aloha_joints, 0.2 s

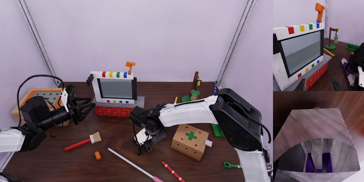R joints 57 120 81 -41 31 -65, 301 -95 33, 52 -14 -84, 77 51 39, 22. L joints -23 71 22 47 29 1, 299 183 223, 61 -79 -2, -79 -61 0, 38. Camera -158 -20 663, 77 2 -64, 2 -100 -1
[-0.404, 1.234, 0.386, 0.818, 0.511, 0.013, 0.41, 0.997, 2.088, 1.414, -0.714, 0.536, -1.128, 0.24]

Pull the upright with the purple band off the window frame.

[-0.404, 1.234, 0.386, 0.818, 0.511, 0.013, 0.42, 0.997, 2.088, 1.414, -0.715, 0.536, -1.128, 0.15]
